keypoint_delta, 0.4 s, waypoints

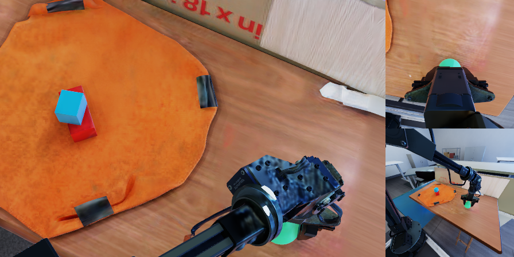R 99 695 151, -3 100 0, 98 3 -21, 35. Camera 743, 0 94 35, 100 0 0

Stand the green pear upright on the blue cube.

R359443580530500495480498506
